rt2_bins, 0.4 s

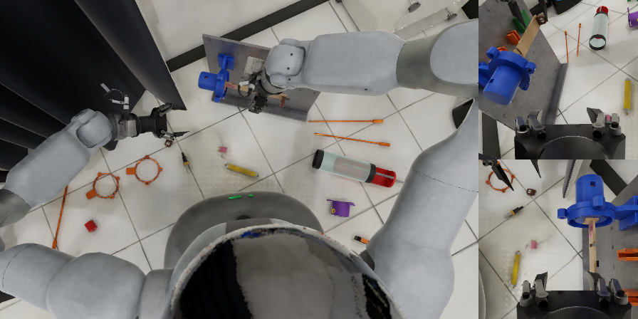R 472 -41 363, 11 22 -97, 97 -25 5, 60. L 444 174 292, 24 -75 -62, -92 3 -39, 71. Camera 123 19 1268, 18 -1 -98, -6 -100 0

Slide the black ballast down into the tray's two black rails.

0 67 108 78 119 117 135 49 128 128 128 128 128 128 67
